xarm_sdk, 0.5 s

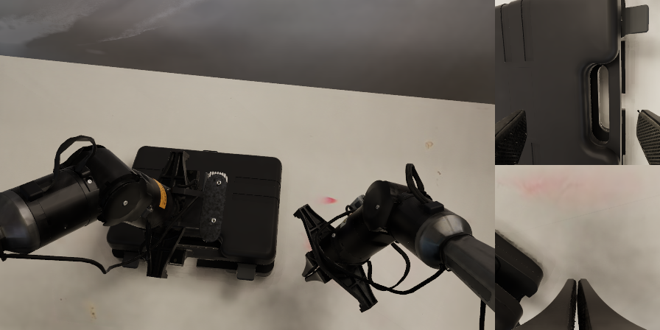R 281 -112 68, -3 33 -94, -75 -63 -20, 0. L 303 75 151, 33 -23 -92, -94 3 -34, 77. Camera 13 -43 736, 56 7 -82, 12 -99 0
right.set_servo_cartesian([281.2, -112.0, 68.1, -167.9, 15.3, -46.4])
right.set_gripper_position(0)
left.set_servo_cartesian([303.4, 75.1, 151.5, -159.6, -11.6, -96.3])
left.set_gripper_position(656)

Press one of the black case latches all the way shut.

right.set_servo_cartesian([266.7, -111.3, 80.2, -168.0, 4.6, -34.3])
left.set_servo_cartesian([385.5, 73.0, 156.3, -165.1, -8.2, -94.0])
left.set_gripper_position(648)
